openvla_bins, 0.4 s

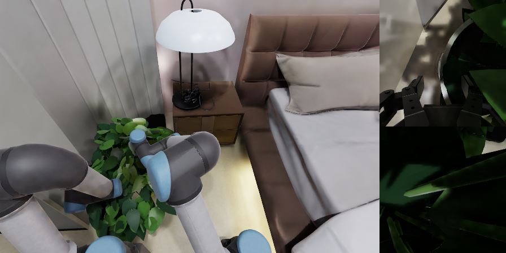R -292 231 1089, -14 65 75, 89 -26 39, 56. L -507 318 1013, -3 45 89, 89 -40 23, 56. Camera 1187, 0 -68 -73

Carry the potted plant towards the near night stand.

127 133 134 128 128 128 154 128 132 135 129 128 128 154
